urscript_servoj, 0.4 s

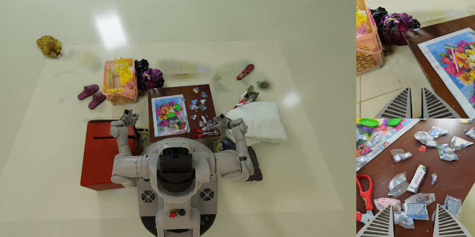R joints -55 -29 4 -85 -14 -27 58, 490 -309 49, 42 40 -82, 68 -73 0, 70. L joints 55 4 -18 -106 30 47 -53, 553 312 133, 66 -22 -72, -32 -95 1, 17. Camera -189 -2 1484, 46 -1 -89, -4 -100 0
servoj([-0.9538, -0.5071, 0.0664, -1.4855, -0.2501, -0.4770, 1.0071]) # right
rq_move(106) # right
servoj([0.9674, 0.0750, -0.3106, -1.8540, 0.5277, 0.8166, -0.9332]) # left
rq_move(218) # left

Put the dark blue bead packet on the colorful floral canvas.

servoj([-0.9579, -0.5136, 0.0664, -1.4843, -0.2542, -0.4727, 1.0127]) # right
rq_move(103) # right
rq_move(216) # left
